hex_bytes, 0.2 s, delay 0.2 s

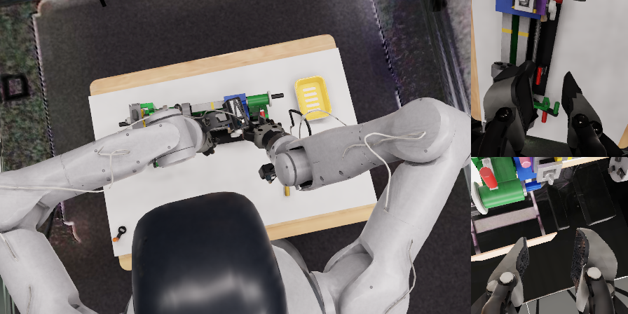R 46 1140 263, -40 72 56, -91 -29 -29, 41. L -52 1086 218, 29 93 22, 34 12 -93, 22. Camera 1361, 0 99 15, 100 0 0

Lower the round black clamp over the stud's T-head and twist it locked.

8047DE7CE7B281180DA9775A89783086079B84DD17
